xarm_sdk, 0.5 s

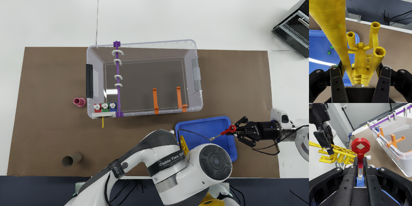R 421 -320 267, -7 97 -21, 90 -3 -43, 12. L 279 -143 256, -29 -5 -95, -20 98 1, 57. Camera 460 4 891, 13 -1 -99, 1 -100 1
right.set_servo_cartesian([421.2, -320.3, 266.6, -116.5, -61.3, 27.6])
right.set_gripper_position(115)
left.set_servo_cartesian([279.4, -142.9, 255.9, 179.6, -17.4, -168.6])
left.set_gripper_position(545)

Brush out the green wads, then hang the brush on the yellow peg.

right.set_gripper_position(1)
left.set_servo_cartesian([282.0, -182.7, 192.1, 182.9, -2.9, -198.7])
left.set_gripper_position(153)
